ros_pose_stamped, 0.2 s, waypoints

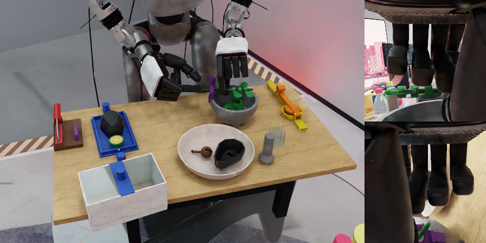R 81 15 289, 32 94 -16, 94 -33 -9, 34, tips 5 90 209, -10 171 199, -14 78 131, -32 79 122, -51 87 115. L 108 88 263, 31 -45 -83, -68 51 -53, 3, tips -58 -111 197, -68 -151 184, -50 -79 119, -66 -78 108, -83 -83 96. Camera 949 -281 874, -76 22 -62, 28 96 0
right_pose: {position: {x: 0.0811, y: 0.0148, z: 0.2888}, orientation: {x: -0.636, y: -0.416, z: -0.511, w: 0.401}}
right_gripper: {position: 0.0336}
right_thumb: {thumb_x: 0.0053, thumb_y: 0.0903, thumb_z: 0.2087}
right_index: {index_x: -0.0099, index_y: 0.1714, index_z: 0.1993}
right_middle: {middle_x: -0.0143, middle_y: 0.0783, middle_z: 0.1308}
right_ring: {ring_x: -0.0317, ring_y: 0.0794, ring_z: 0.1218}
right_little: {little_x: -0.0515, little_y: 0.0871, little_z: 0.1153}
left_pose: {position: {x: 0.1078, y: 0.0880, z: 0.2627}, orientation: {x: -0.406, y: 0.868, z: -0.283, w: 0.048}}
left_gripper: {position: 0.0030}
left_thumb: {thumb_x: -0.0584, thumb_y: -0.1109, thumb_z: 0.1967}
left_index: {index_x: -0.0683, index_y: -0.1513, index_z: 0.1837}
left_middle: {middle_x: -0.0497, middle_y: -0.0793, middle_z: 0.1191}
left_ring: {ring_x: -0.0656, ring_y: -0.0784, ring_z: 0.1081}
left_little: {little_x: -0.0832, little_y: -0.0832, little_z: 0.0957}

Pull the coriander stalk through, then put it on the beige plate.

right_pose: {position: {x: 0.0752, y: 0.0212, z: 0.2733}, orientation: {x: -0.650, y: -0.396, z: -0.514, w: 0.394}}
right_gripper: {position: 0.0354}
right_thumb: {thumb_x: 0.0052, thumb_y: 0.0909, thumb_z: 0.2089}
right_index: {index_x: -0.0099, index_y: 0.1710, index_z: 0.1993}
left_gripper: {position: 0.0000}
left_thumb: {thumb_x: -0.0583, thumb_y: -0.1107, thumb_z: 0.1967}
